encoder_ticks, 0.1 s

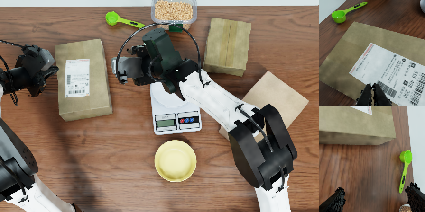R joints 37 124 95 -10 -14 -65, 461 128 142, 46 63 -63, 78 4 62, 54. L joints 29 116 86 -43 52 80, 439 348 142, 56 -59 -58, -80 -58 -17, 0. Camera 39 34 921, 35 2 -94, 0 -100 -2
2473,3460,3125,1930,1886,1313,54,2380,3372,3029,1564,2644,2961,0

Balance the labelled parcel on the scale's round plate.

2491,3585,3242,1934,1852,1274,54,2445,3431,3021,1613,2664,3013,0
